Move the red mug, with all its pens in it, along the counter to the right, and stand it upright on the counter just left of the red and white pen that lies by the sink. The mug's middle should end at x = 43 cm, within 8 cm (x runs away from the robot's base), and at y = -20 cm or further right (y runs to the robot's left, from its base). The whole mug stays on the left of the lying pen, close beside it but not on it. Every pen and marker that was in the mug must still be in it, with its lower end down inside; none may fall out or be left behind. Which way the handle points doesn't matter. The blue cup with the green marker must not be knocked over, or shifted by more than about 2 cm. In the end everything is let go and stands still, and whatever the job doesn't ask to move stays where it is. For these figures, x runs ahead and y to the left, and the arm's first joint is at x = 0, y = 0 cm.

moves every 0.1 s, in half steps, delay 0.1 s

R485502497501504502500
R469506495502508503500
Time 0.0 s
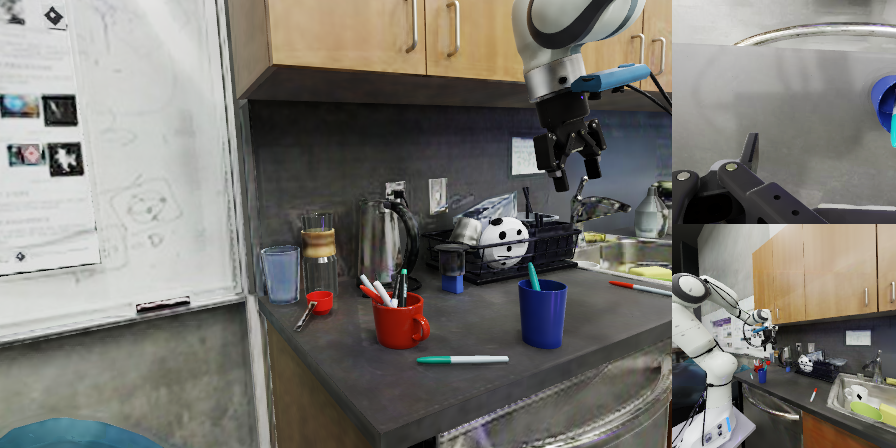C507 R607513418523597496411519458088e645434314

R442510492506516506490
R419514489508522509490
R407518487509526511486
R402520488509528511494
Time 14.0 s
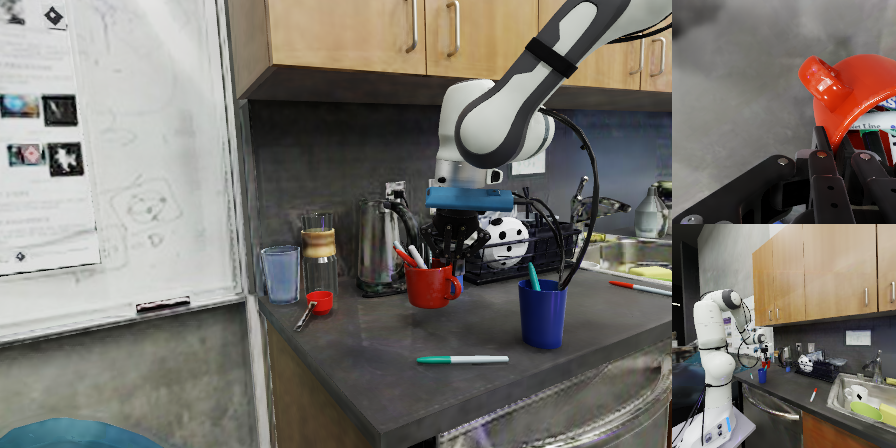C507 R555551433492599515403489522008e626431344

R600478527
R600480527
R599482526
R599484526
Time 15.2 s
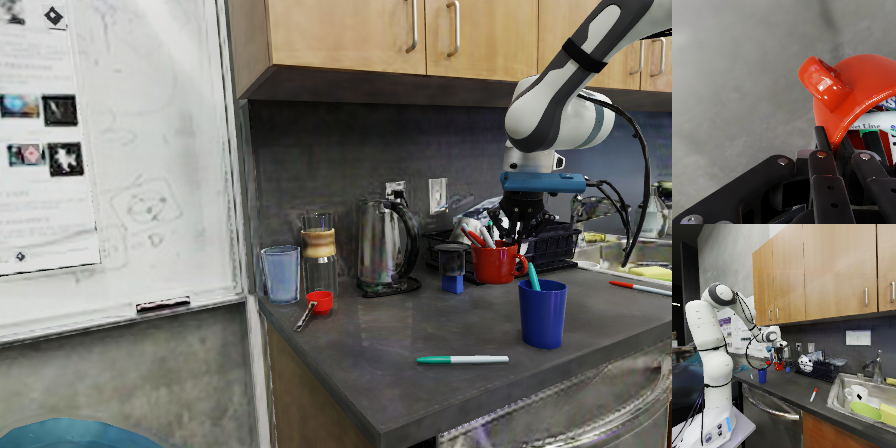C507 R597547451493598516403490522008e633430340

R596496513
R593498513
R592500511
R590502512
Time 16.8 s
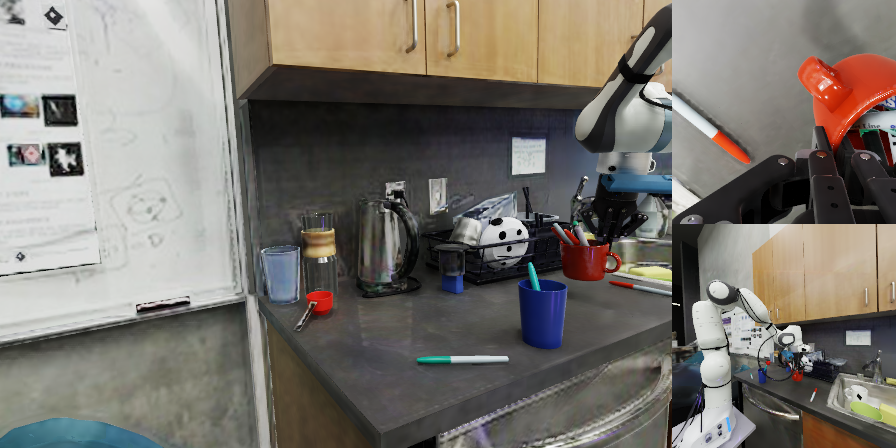C507 R650552461493599515403489522008e640430349

R562532510
R547532509
R535530508
R528530504
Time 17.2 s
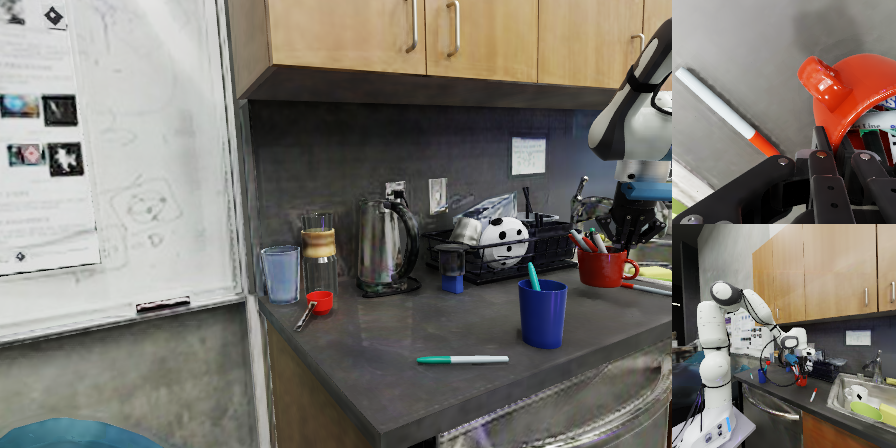C507 R658557461493599515403489522008e641431353

R523524503
R518522503
R515522503
R513522502
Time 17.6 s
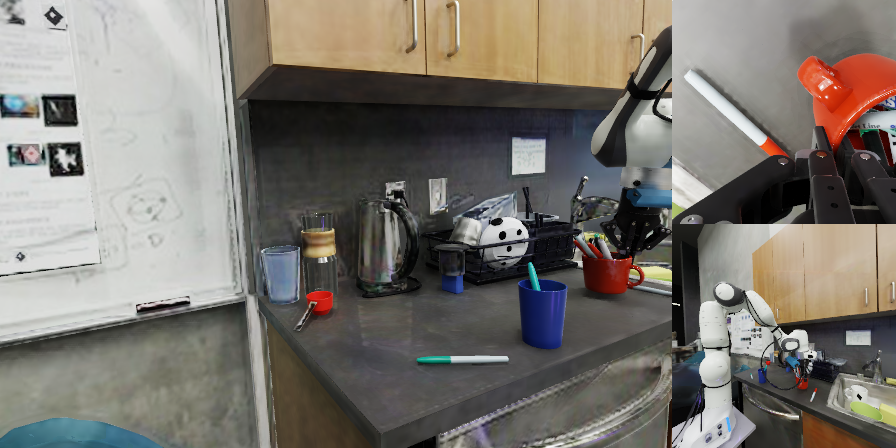C507 R660560461492599514403489522008e641432356

R510520501
R510520501
R509520499
R507516500
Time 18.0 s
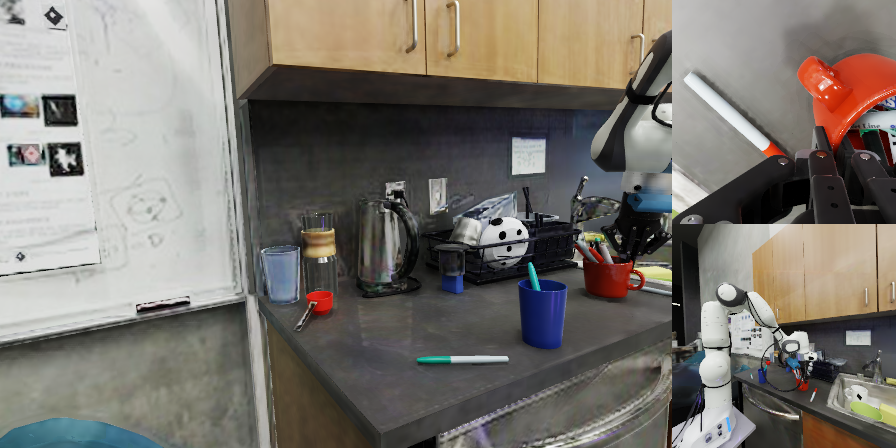C507 R661563461492599514403489522008e641432358

R506510499
R506506499
R506506499
R506506499
R506506499
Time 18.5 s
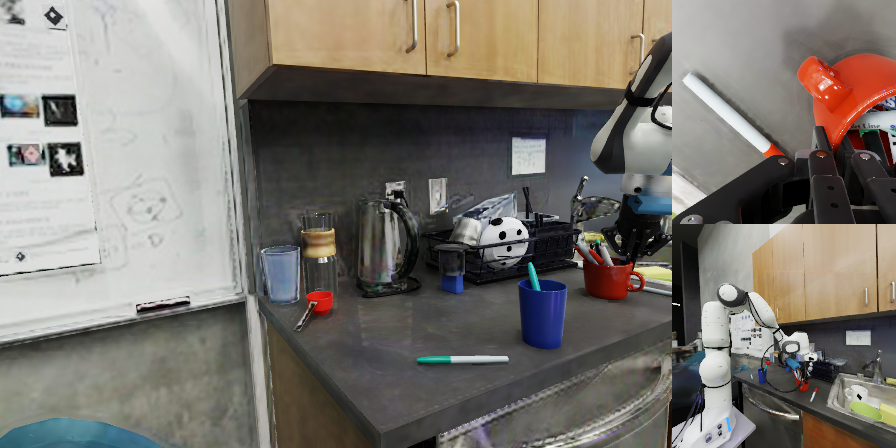C507 R661563461492599515403489522008e641432359

R505506497
R501506495
R500506493
R499506494
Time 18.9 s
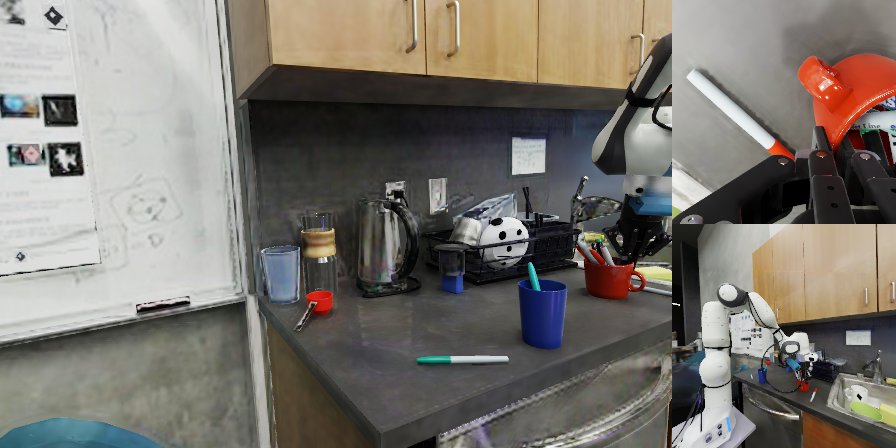C507 R662563462493598516403489523008e641432359

R499506494
R499506494
R499506494
R499506494
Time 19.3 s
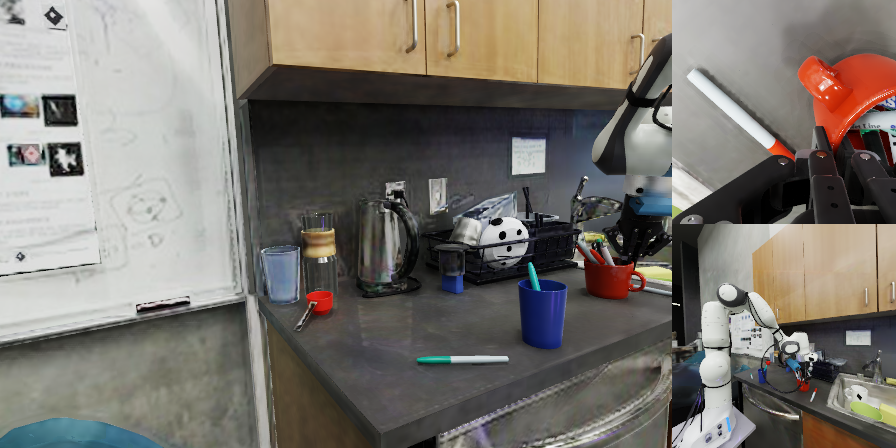C507 R662563462493598517403489523008e641432359

R499506494497500499520
R499506494497500499520
R499506494497500499520
R498504497499500498510
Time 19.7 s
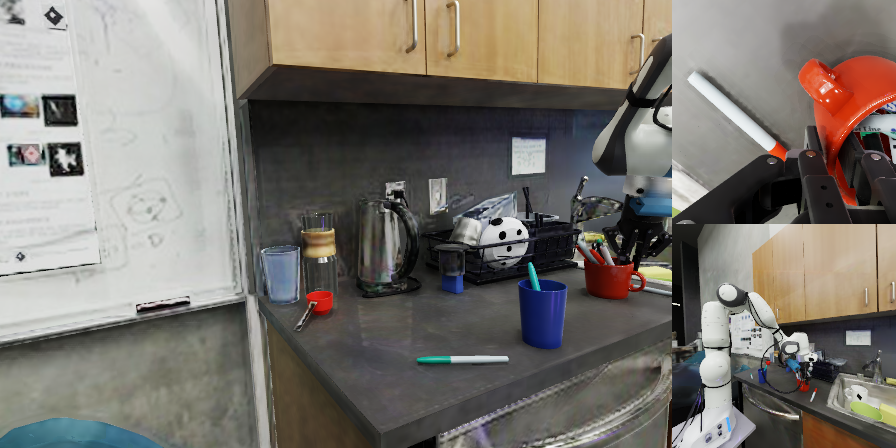C507 R662564461493598516403489523028e641432359

hold
hold
hold
hold
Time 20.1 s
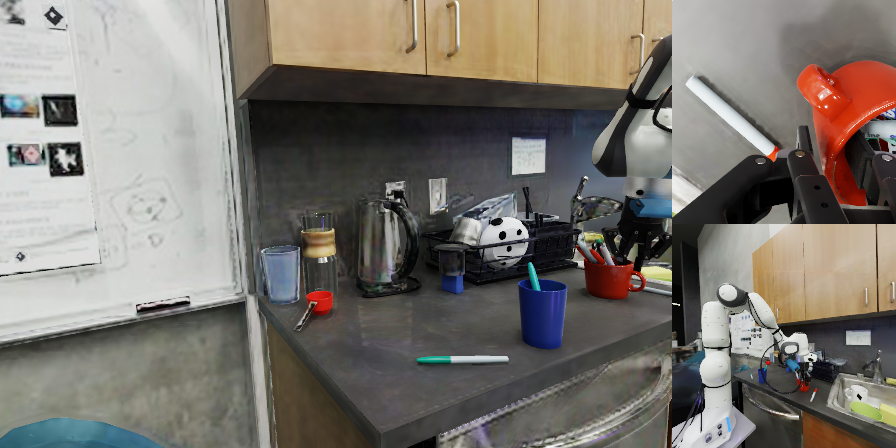C507 R661564461493598516403490522029e641432359

hold
hold
hold
hold
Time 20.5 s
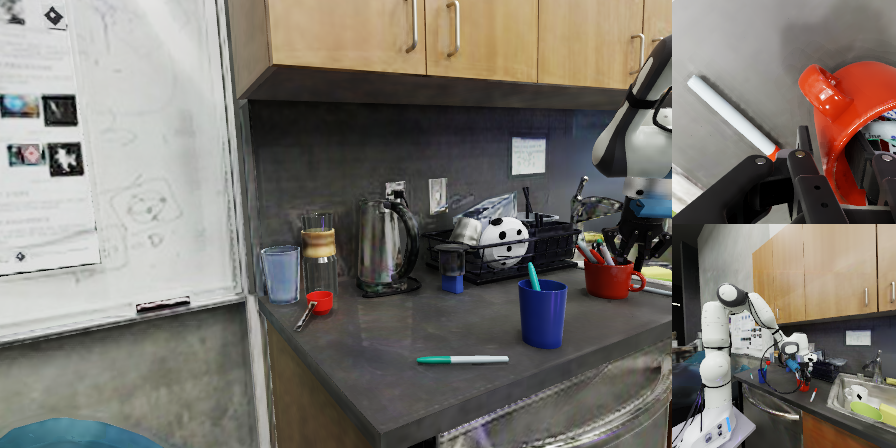C507 R662564461494599516403490522029e641432359

R500486500
R502474499
R503450494
R502426487
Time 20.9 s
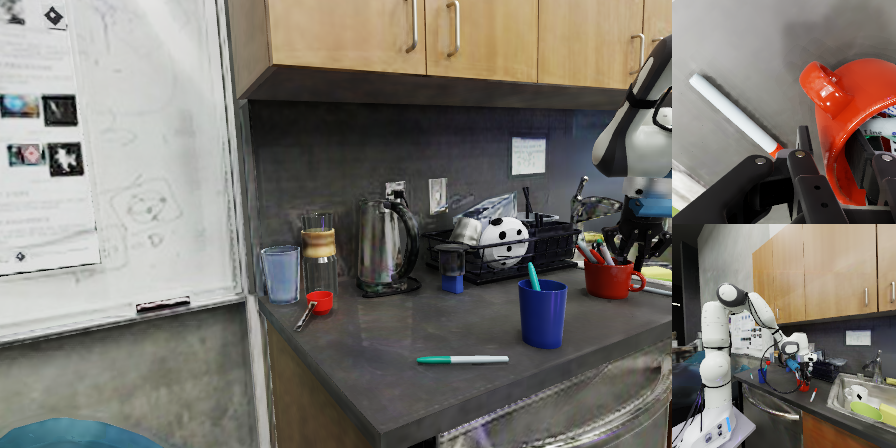C507 R662562461495598517403491523029e641432356

R503400477
R503382473
R504372467498500504540
R505370465498500504540
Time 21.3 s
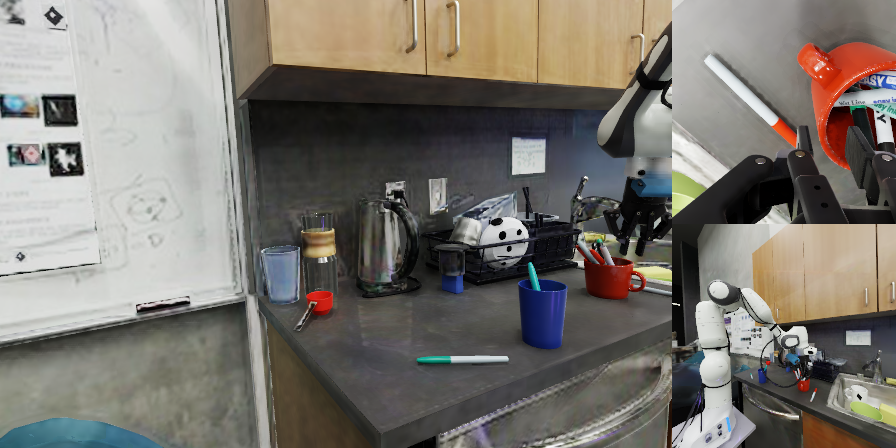C507 R663549461495598517403491523032e641431348

R506388466498500504540
R505408469497498502540
R504444475495498503538
R500472479495500503529
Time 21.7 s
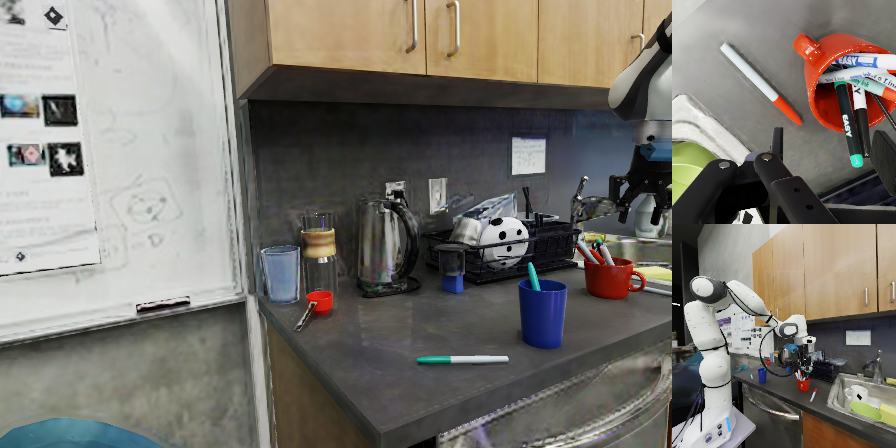C507 R664534458494598518403490522069e642430338

R500490484494500501520
R499498487494500501511
R500498488
R500498488
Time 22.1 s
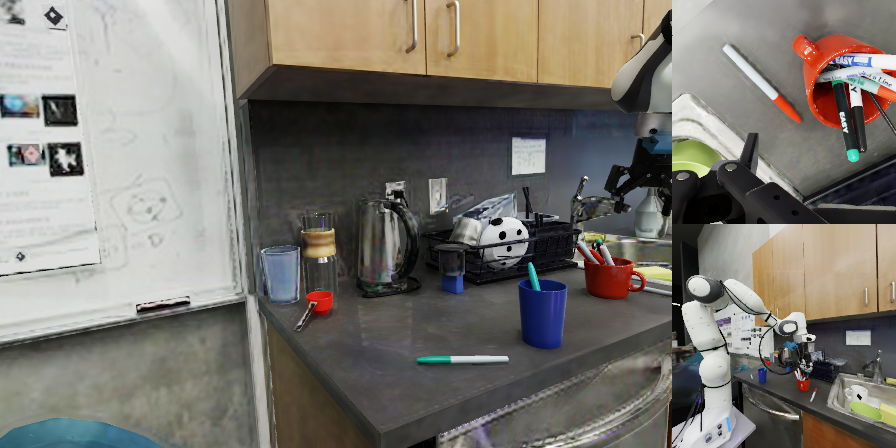C507 R664534457494598517403490523089e642430336

R500496493
R500494496
R499494498
R498496501
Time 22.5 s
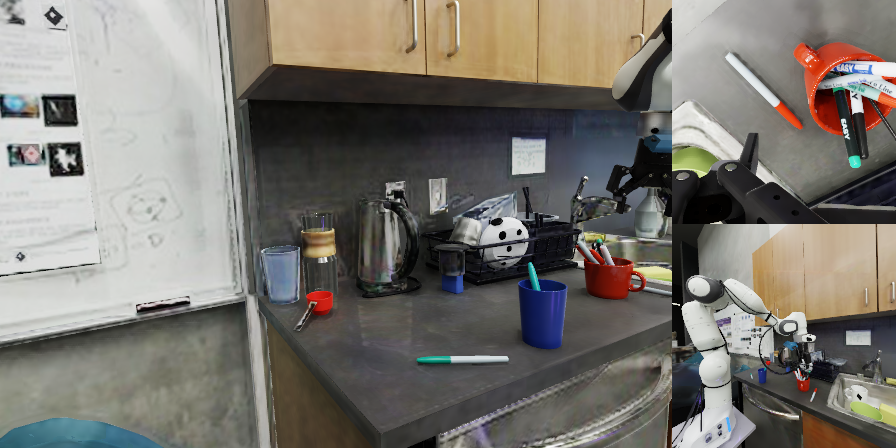C507 R664533456493599515403490523089e641430336

hold
hold
hold
hold
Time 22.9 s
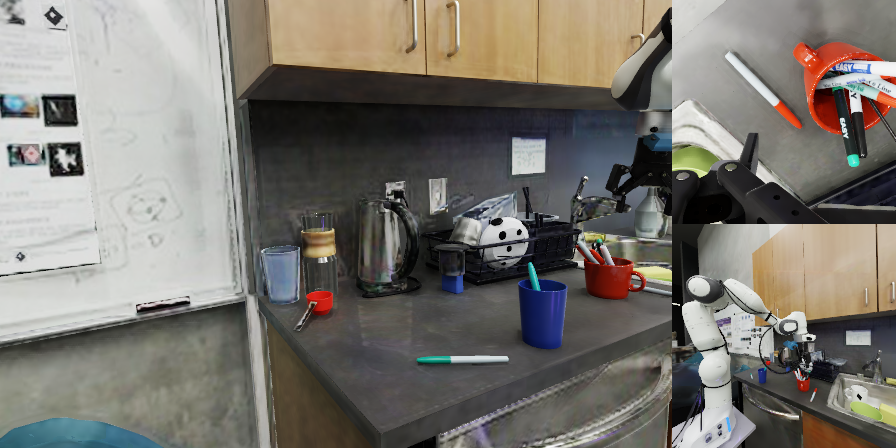C507 R664533456493599515403490523089e641430336

hold
hold
hold
hold
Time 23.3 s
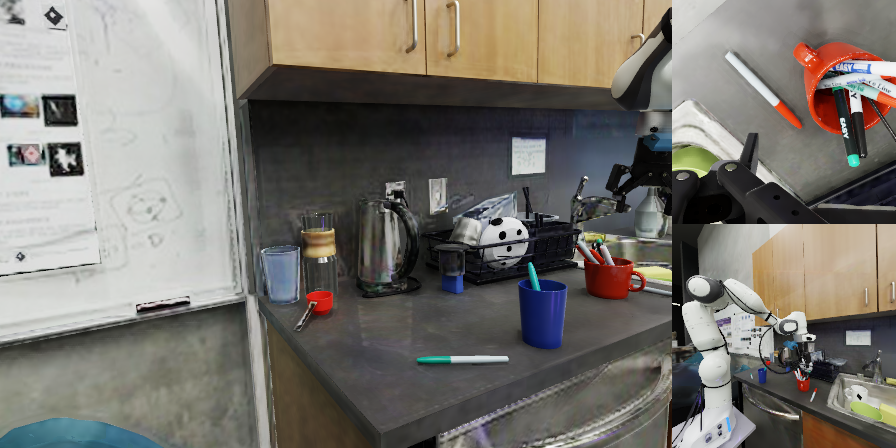C507 R664533456493599515403490523089e641430336

hold
hold
hold
hold
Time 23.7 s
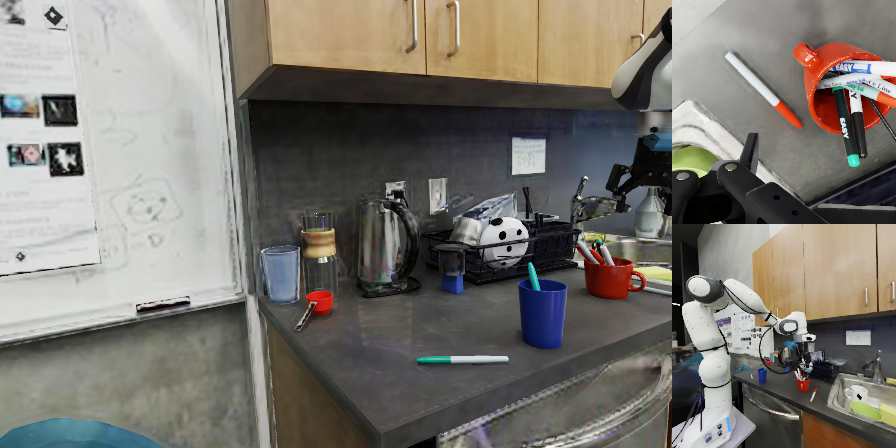C507 R664533456493599515403490523089e641430336

hold
hold
hold
hold
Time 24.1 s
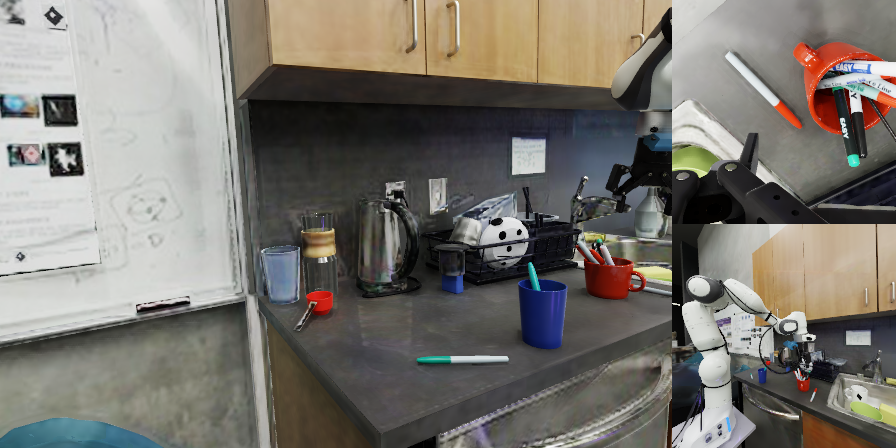C507 R664533456493599515403490523089e641430336

done
